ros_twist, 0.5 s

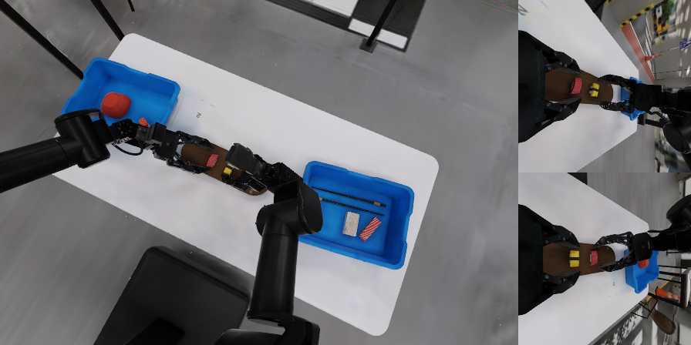R 538 -33 58, 5 69 -72, 100 -3 4, 58. L 533 40 51, 22 -79 -57, -97 -23 -5, 59. Camera 393 -204 820, 21 11 -97, 42 -91 -1

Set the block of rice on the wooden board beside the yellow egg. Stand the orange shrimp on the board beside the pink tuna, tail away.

right_twist: {linear: {x: -0.002, y: -0.094, z: 0.106}, angular: {x: -0.10, y: 0.10, z: -0.40}}
right_gripper: {position: 0.059}
left_twist: {linear: {x: 0.005, y: 0.057, z: 0.083}, angular: {x: 0.27, y: -0.04, z: -0.15}}
left_gripper: {position: 0.060}
